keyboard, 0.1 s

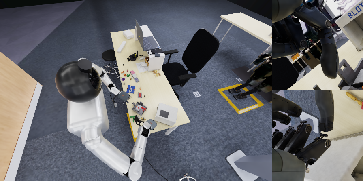R 90 976 253, -13 95 -29, 58 31 75, 27, tips 22 90 50, 6 144 131, -22 86 78, -43 102 82, -63 120 75. L -101 986 520, 40 91 13, -76 24 61, 28, tips 20 -59 62, 15 -135 136, -18 -101 59, -38 -117 63, -56 -130 67. Camera 1081, 0 83 56, 100 0 0

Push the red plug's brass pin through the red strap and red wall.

R> d1 f3 w5 i2 l2 x1 L> z6
